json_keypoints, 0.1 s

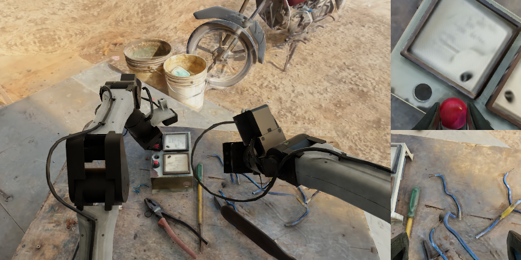R 385 -83 181, 71 2 -70, 1 -100 -1, 85. L 538 146 75, 19 -36 -91, -85 -53 3, 23. Camera -117 72 737, 73 -5 -68, -6 -100 0
{"right": {"points": [299.1, -85.1, 265.2, 383.8, -30.0, 181.7, 385.4, -135.5, 180.3]}, "left": {"points": [514.7, 188.4, 184.8, 519.7, 134.3, 75.7, 556.3, 157.2, 74.6]}}

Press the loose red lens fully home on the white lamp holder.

{"right": {"points": [299.1, -85.3, 265.1, 383.8, -30.4, 181.7, 385.5, -135.2, 180.3]}, "left": {"points": [515.9, 188.7, 186.1, 513.8, 130.9, 77.2, 562.6, 161.3, 75.2]}}
